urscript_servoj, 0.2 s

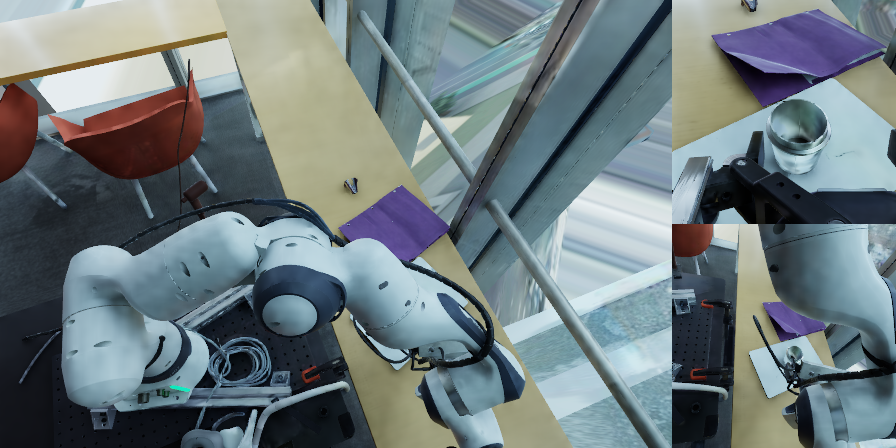R joints -1 62 -34 -91 86 87 27, 608 -90 143, 21 85 -48, 98 -22 3, 88. Camera 290 -291 1107, 17 48 -86, 94 -33 0
servoj([-0.0187, 1.0883, -0.6008, -1.5827, 1.5090, 1.5125, 0.4719])
rq_move(0)

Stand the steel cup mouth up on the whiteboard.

servoj([0.0163, 1.0568, -0.6214, -1.6398, 1.4900, 1.5409, 0.4872])
